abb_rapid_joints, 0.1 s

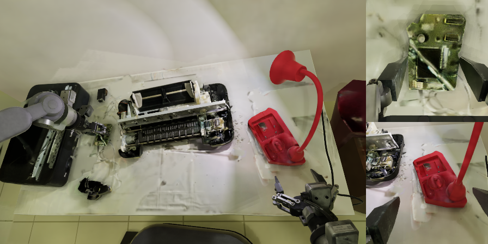R joints -122 48 43 114 35 1 -3, 298 -336 176, 79 21 -58, 27 -96 1, 88. L joints 11 -39 58 -73 -107 41 -28, 448 359 26, 9 -1 -100, 3 -100 1, 64. Camera 146 -221 857, 39 26 -89, 11 -97 -23
T_ROB_R: MoveAbsJ [-122.2,47.9,42.9,114.5,34.8,0.7,-3.3], vmax, fine, tool0;
T_ROB_R: g_MoveTo 88.2;
T_ROB_L: MoveAbsJ [10.6,-39.2,58.1,-72.7,-107.0,41.2,-27.9], vmax, fine, tool0;
T_ROB_L: g_MoveTo 64.2;

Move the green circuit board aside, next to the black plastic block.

T_ROB_L: MoveAbsJ [1.5,-42.5,70.6,-65.2,-104.2,41.5,-17.3], vmax, fine, tool0;
T_ROB_L: g_MoveTo 57.6;
